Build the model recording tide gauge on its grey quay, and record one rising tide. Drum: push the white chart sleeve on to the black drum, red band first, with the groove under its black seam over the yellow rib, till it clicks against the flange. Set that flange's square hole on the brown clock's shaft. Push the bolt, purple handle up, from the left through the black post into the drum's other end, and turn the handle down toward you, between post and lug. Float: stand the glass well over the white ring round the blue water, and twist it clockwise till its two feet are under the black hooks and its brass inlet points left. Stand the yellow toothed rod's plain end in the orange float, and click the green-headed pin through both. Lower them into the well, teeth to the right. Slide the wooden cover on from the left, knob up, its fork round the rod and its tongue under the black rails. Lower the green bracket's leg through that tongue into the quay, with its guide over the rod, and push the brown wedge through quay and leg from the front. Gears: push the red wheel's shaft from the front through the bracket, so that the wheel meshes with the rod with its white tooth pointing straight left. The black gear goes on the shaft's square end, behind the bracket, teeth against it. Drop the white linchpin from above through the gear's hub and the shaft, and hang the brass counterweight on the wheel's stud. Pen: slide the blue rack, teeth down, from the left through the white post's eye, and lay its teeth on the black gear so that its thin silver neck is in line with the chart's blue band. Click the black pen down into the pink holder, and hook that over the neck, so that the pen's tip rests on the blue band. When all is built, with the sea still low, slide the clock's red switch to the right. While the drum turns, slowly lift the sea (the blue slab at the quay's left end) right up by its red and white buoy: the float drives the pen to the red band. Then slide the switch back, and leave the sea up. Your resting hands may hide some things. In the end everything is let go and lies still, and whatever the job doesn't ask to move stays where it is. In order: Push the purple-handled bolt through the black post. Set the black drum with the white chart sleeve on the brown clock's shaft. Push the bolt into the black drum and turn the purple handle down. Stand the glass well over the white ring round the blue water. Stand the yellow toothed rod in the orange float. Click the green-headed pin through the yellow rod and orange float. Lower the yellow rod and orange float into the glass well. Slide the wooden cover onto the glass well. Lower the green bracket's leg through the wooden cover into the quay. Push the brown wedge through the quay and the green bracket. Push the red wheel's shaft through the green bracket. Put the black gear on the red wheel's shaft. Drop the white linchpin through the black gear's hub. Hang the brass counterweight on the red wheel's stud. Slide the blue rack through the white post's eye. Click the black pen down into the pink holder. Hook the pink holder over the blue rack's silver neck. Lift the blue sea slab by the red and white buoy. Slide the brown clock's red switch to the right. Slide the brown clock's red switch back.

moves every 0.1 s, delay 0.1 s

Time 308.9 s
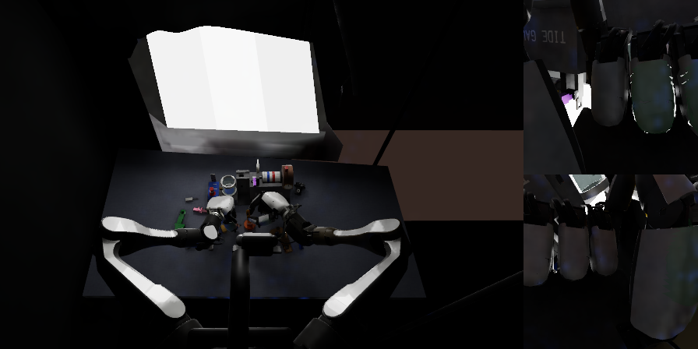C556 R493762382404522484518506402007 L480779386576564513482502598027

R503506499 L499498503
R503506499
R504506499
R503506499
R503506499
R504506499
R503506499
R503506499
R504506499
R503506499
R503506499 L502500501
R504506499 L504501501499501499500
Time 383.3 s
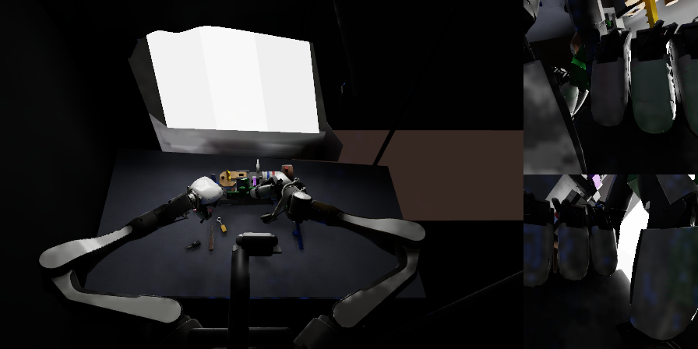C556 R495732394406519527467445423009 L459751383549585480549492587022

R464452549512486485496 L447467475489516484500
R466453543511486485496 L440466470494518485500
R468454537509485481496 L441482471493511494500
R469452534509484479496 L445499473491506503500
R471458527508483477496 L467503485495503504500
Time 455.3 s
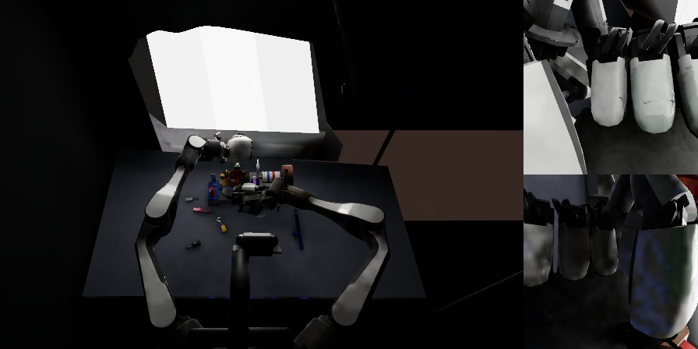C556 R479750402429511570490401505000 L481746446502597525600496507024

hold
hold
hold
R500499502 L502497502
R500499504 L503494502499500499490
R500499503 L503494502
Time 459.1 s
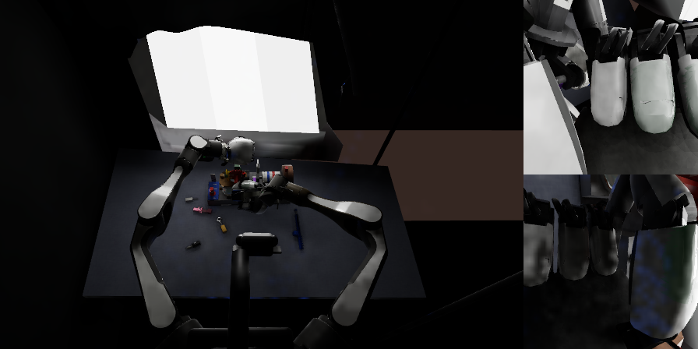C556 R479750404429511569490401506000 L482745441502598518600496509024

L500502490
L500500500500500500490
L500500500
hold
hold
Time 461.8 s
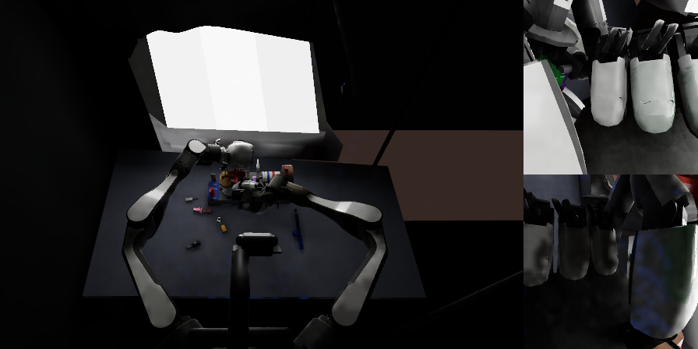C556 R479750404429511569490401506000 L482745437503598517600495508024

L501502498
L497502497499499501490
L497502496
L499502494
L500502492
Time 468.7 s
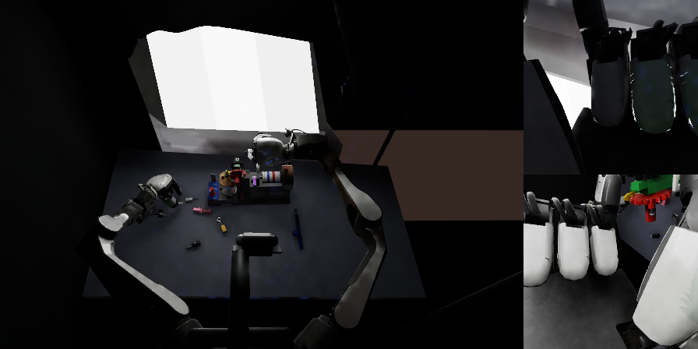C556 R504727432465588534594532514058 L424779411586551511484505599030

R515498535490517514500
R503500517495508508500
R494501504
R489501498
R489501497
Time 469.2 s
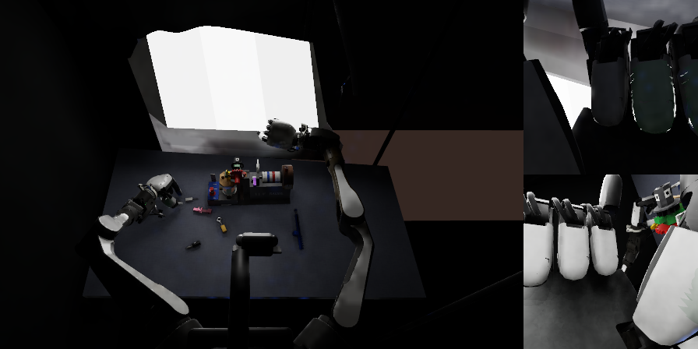C556 R512725444458585531588547490058 L424779411585551511484505599030

R491501498
R494500498
R495500499
R497500499
R497500499
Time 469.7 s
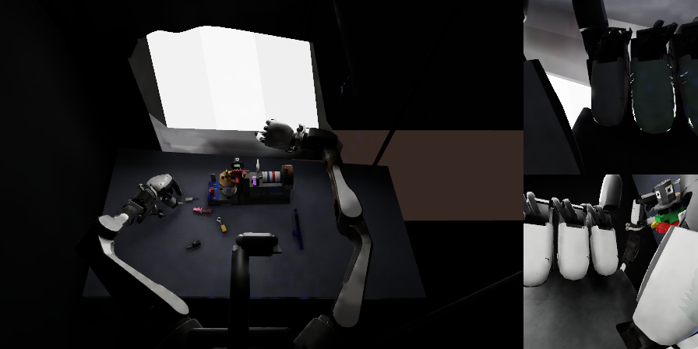C556 R510726444457585530588547491058 L424779411586551511484505599030

hold
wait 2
L506503502
L511505503500501499500
L512504503
L512505502
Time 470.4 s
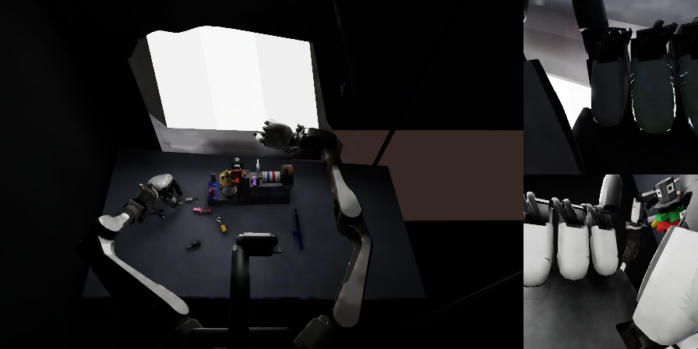C556 R509726443457585530588547491058 L425779411585551511484505599030

L510505502
L508503502
L508503502500500499490
L508503502500500499490
L506503502500500500493
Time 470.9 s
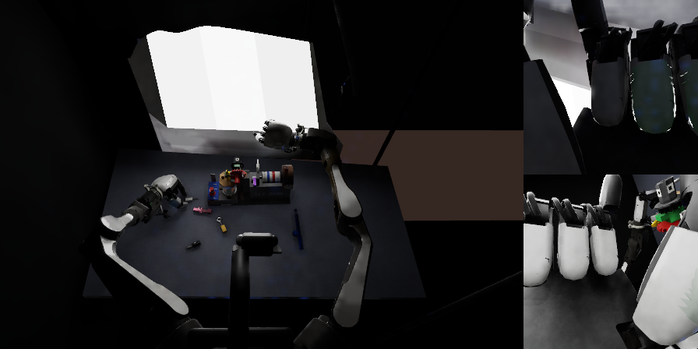C556 R509726443457585530588547492058 L428781412586550510485505599025

L503504501500500500489
L501504500500500499490
L501504500500500499483
L502503500500501500488
L502504499500501500494
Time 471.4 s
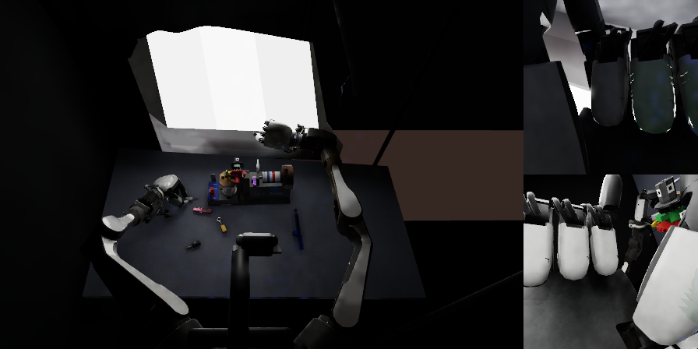C556 R509726443457585530588547491058 L429782412586549511484506599010

L502504499500501501494
L503504499500501501494
L503504499
L503504499
L503504499
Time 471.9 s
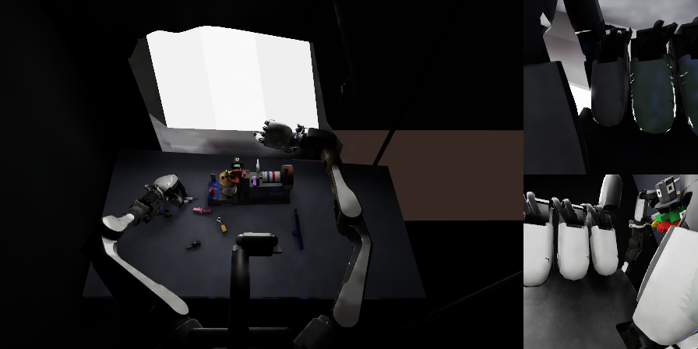C556 R509726443457585530588547491058 L429781412586549511484506599010

L503504499
L503504499
L503504499
L503504499
L503504499
L501495500
L500487501
L499473501
L499461502
L496468504
L494482505
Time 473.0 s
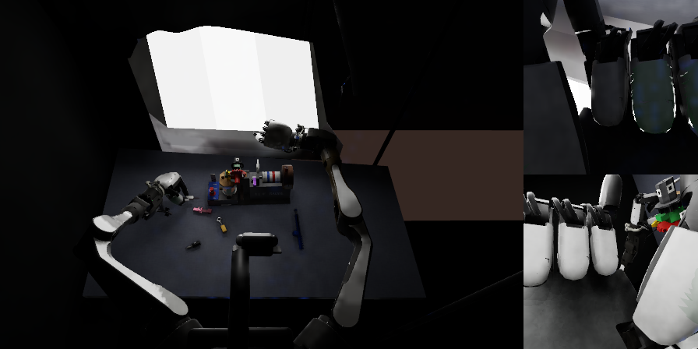C556 R509726443457585530588547491058 L431774411586550508487507599010

L496494502
hold
hold
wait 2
L510490509506506503494
L519482518511512506494
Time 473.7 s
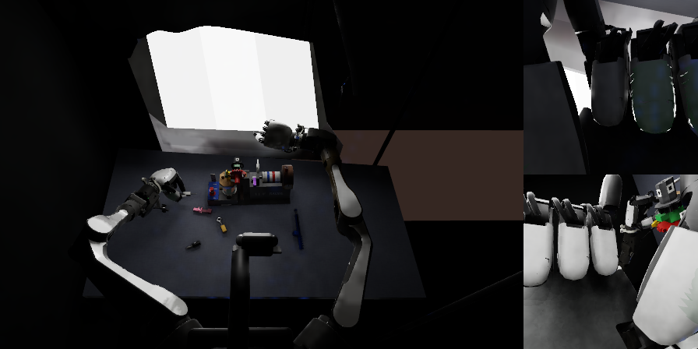C556 R509726443457585530588547491058 L429771412585551509487504599010

L532466528518518509494
L539457533523523512494
L544451532526524513494
L545450529526523514494
L543454523524521514494
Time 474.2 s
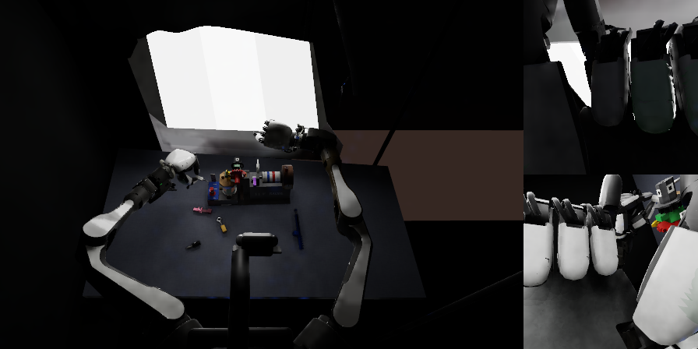C556 R509726443457585530588547491058 L444755424573569500525473593010

L540457519522519514494
L539458516523519516494
L540457515525520519494
L541459511526520521494
L541461509526520522494
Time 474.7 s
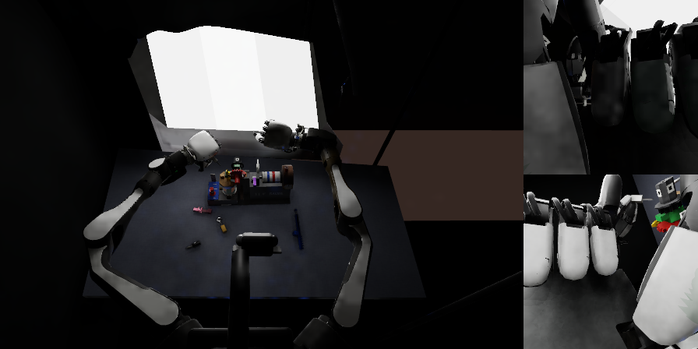C556 R509726443457585530588547491058 L460736432547587512565456562010

L539467505524519523494
L538472503524518525494
L536483499522518525494
L535491495519517525494
L528502492513514520494
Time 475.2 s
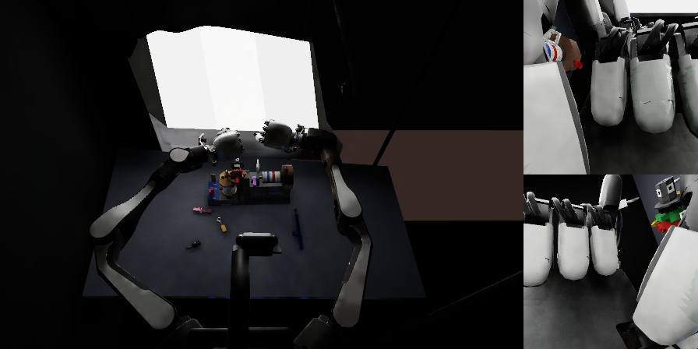C556 R509726443457585530588547491058 L475725434514591540595476522010

L523508491509511516494
L513514495505506509494
L506518498502502503494
L501514499
L499508499
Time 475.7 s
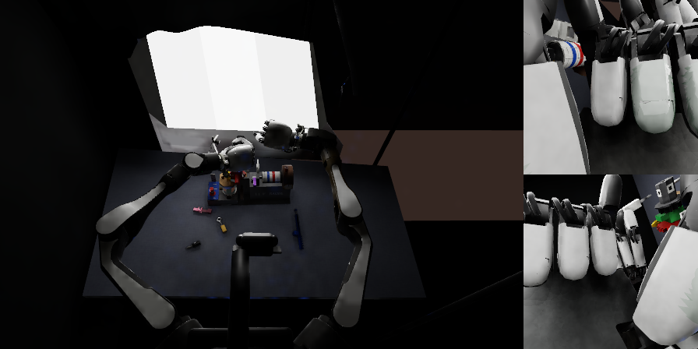C556 R509726443457585530588547491058 L483729432503587550599492507010

L499503500
hold
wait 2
L501501499
L503502498499500500494
L502502498
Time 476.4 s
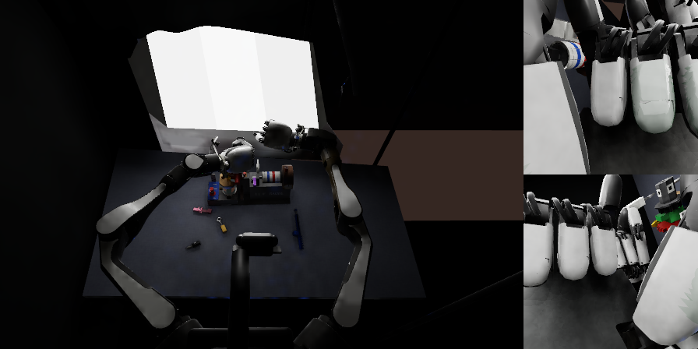C556 R509726443457585530588547491058 L482730432503587550599492508010

L502501498
L501501499
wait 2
L500502499
L499502499
L500504499
L501504500
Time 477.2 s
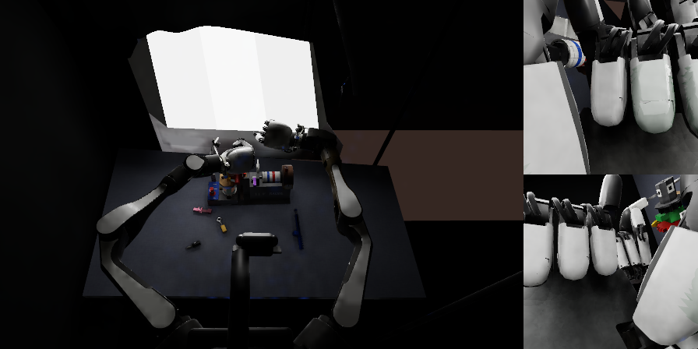C556 R509726443457585530588547491058 L483731431503587549599493508010

L500505500
L500505500
L500506500
L500507500
L500508500
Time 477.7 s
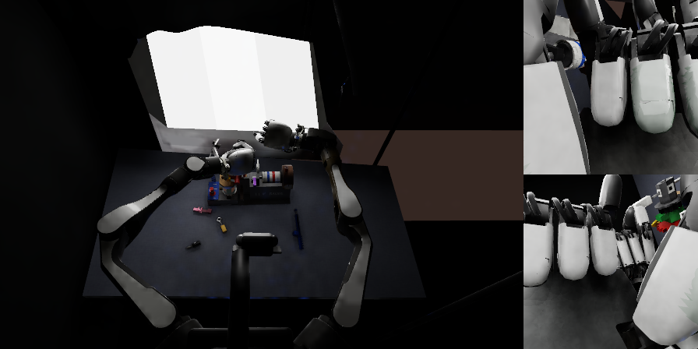C556 R509726443457585530588547491058 L483733431503587549599493508010

L500508500
L500508500
L500508500
L500507500
L500506500
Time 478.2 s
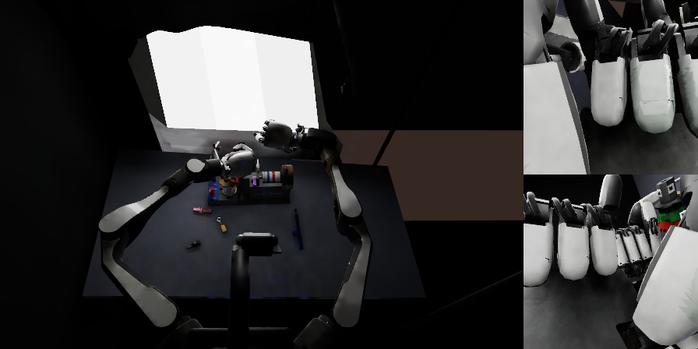C556 R509726443457585530588547491058 L483736431503587549599493507010

L500505500
L500505500
L500503500
L500503500
L500502500
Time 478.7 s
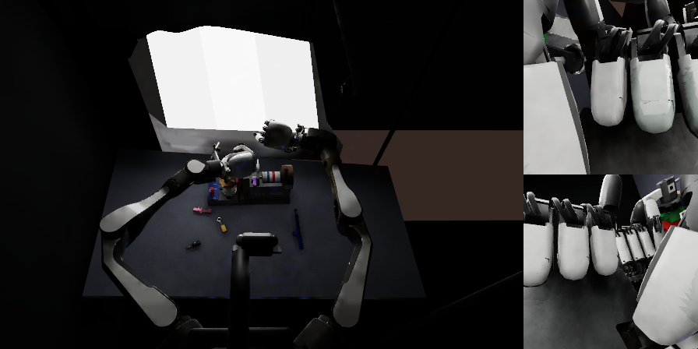C556 R509726443457585530588547491058 L483737431503587550599493508010

L500502500
L500502500
L500502500
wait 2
L499500500500500500514
L499498500
L498497500500500500515
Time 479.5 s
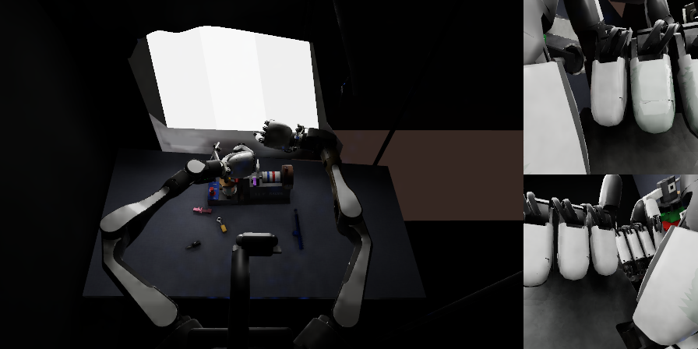C556 R509726443457585530588547491059 L483737432503587549599492508011

L498496500500500500512
L498496501501500499509
L499496501501500499507
L499497500500500500505
L499497501
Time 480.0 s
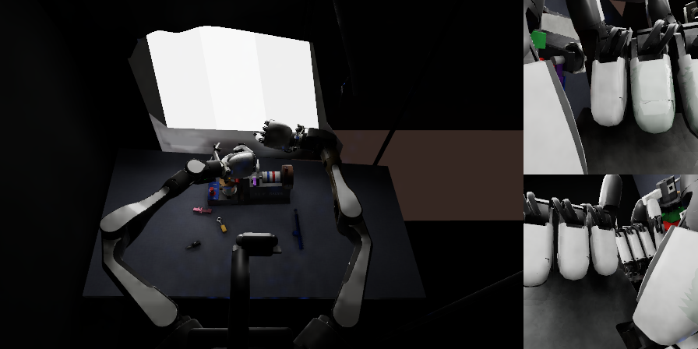C556 R509726443457585530588547491059 L483737431503587549599492507019

L499496501
L500497501
L500498501
hold
hold
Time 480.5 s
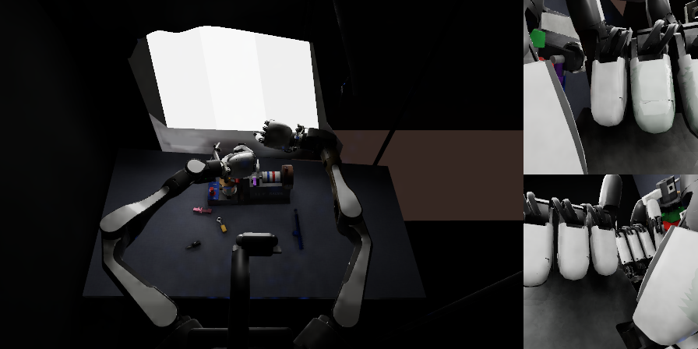C556 R509726443457585530588547491059 L483737431503587549599493507019

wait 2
L499486495
L499473491
L502475476498502498500
L502485463494503497500
L501506446486503497508
L500519437482503498508
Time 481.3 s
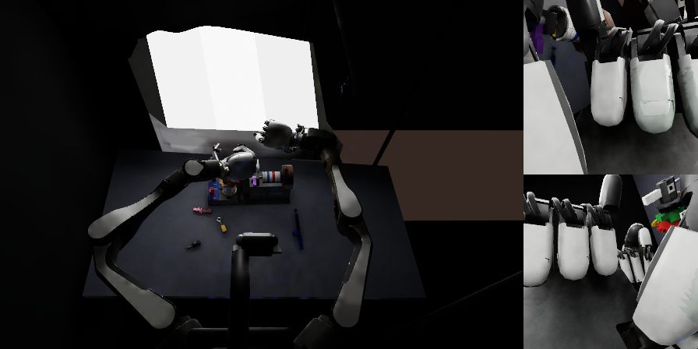C556 R509726443457585530588547491059 L485731420506591540599491506019

L496528434477501498507
L493533434473499499505
L488539444469494501505
L485544453466490502500
L479550470468486505500
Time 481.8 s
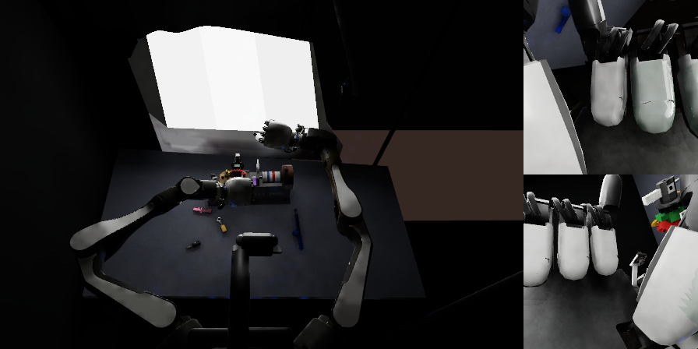C556 R509726443457585530588547491059 L483746390509599493598492515023

L475556482469484508500
L475554494475485510500
L480549498480488509500
L488541496487492506500
L493535494491494504500
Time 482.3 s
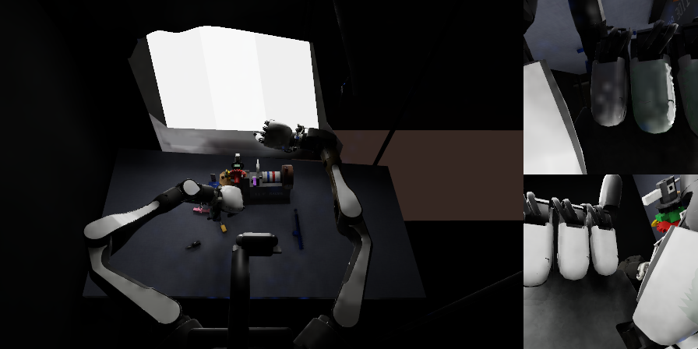C556 R509726443457585530588547491059 L470769384505588453590516539023

L498520494495497502500
L500509496
L501502499
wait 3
L501506496
L501510493500501500500
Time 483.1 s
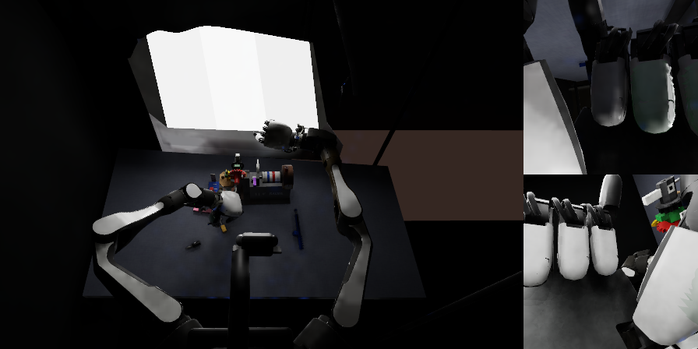C556 R509726443457585530588547491059 L469776382505585448588521542023

L500511492
L501509492
L502508493
L502507494
L501507493500501501495
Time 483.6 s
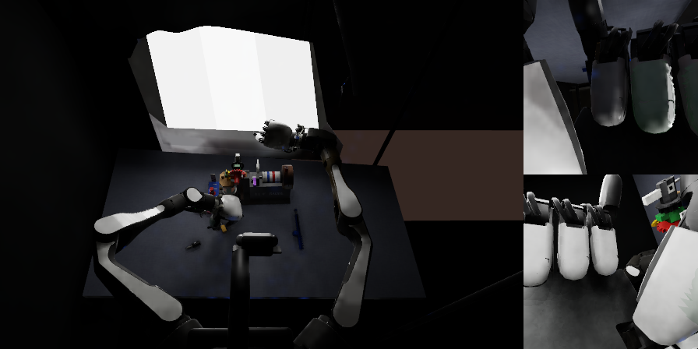C556 R509726443457585530588547491059 L469780380504585448589521541023

L501507493500501501495
L501507495500501500489
L500506498499501500490
L500504498499500500481
L500503498499500500485
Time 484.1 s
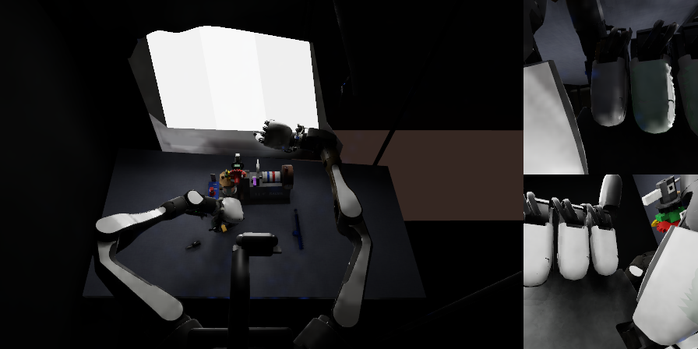C556 R509726443457585530588547491059 L470782379504585448589521541016

L499503497499500501490
L499503497500501501490
L499503497500501501490
L499503497
L499502498
L499502498
L499502498
L499502498
L499502499
L499502498
L499502498
L498493499
L497484500
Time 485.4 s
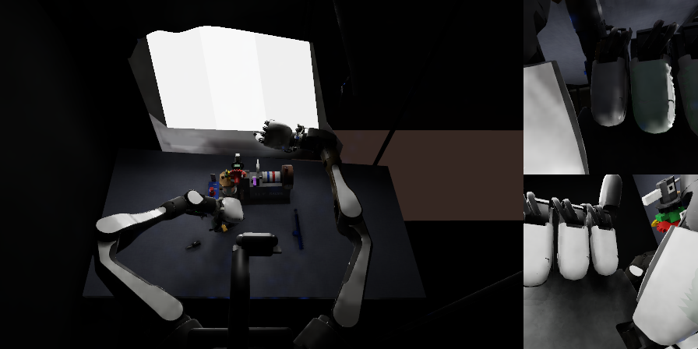C556 R509726443457585530588547491059 L470782379504585448589521541015

L503464498
L511446498
L509459503503500498490
L505480505504500497490
L500494502
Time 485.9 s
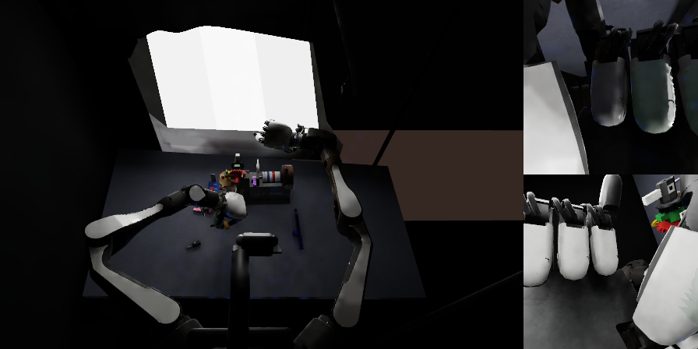C556 R509726443457585530588547491059 L473768376503585447589522540015

L499496501
L500497501
L501497502
L500497501
L500498501
hold
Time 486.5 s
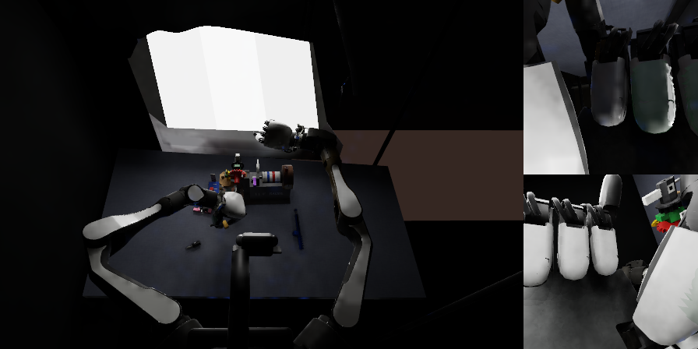C556 R509726443457585530588547491059 L472768377503585448589522540015

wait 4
L505496508513506499490
L509493516525511497490
L514488518531511497490
L514487518533510499490
L516484517534509502490
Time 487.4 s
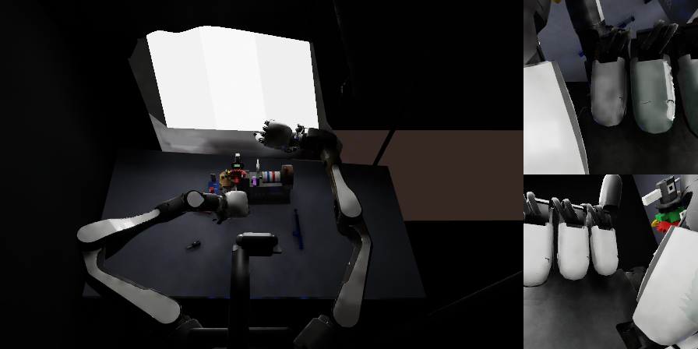C556 R509726443457585530588547491059 L477763386501599484595504531014

L517484515532507505490
L517483514532506509490
L516483513531505511490
L518482512530506515490
L520483509526506517490
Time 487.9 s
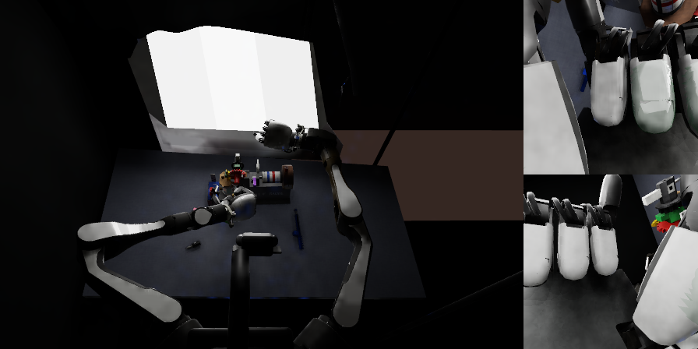C556 R509726443457585530588547491059 L482752397488588546598503520014

L518495507516502513490
L517502509510502508490
L512510512505502504490
L506515516
L502511510
